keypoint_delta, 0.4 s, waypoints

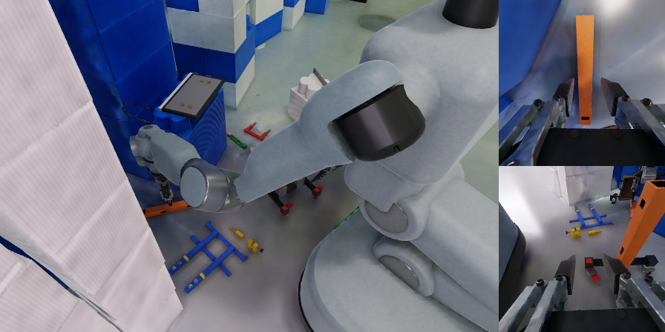R 200 808 672, -73 50 -47, -54 -1 84, 38. L -285 935 668, -2 100 2, 26 3 -96, 37. Camera 1000, 0 75 67, 100 0 0

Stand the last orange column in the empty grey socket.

R500500500503500496498500504 L488502504503498499505501491
